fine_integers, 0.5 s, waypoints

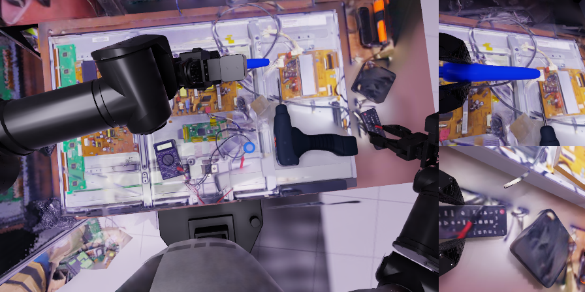R 287 -650 -27, 46 13 -88, 27 -96 0, 50. L 507 -97 147, 34 -42 -84, -93 0 -37, 26. Camera 273 -61 760, 2 -2 -100, -11 -99 2
28746,-65040,-2673,-29505,-4064,-7569,5001,50741,-9700,14746,20123,-21932,8714,2567

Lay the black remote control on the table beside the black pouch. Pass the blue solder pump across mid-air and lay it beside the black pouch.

28886,-65001,-2627,-29507,-4025,-7556,6424,50941,-9621,14746,20123,-22020,8733,0
